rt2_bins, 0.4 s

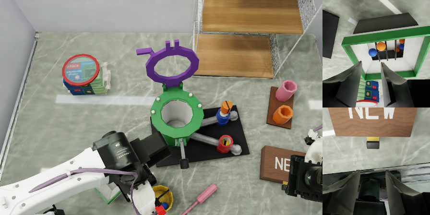R 132 -344 108, 24 -4 -97, -16 -99 0, 44. L 164 115 136, 0 0 -100, -60 80 0, 31. Camera 6 -4 869, 43 5 -90, 5 -100 -3

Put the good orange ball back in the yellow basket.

0 128 128 128 128 128 128 122 137 141 117 128 128 123 164
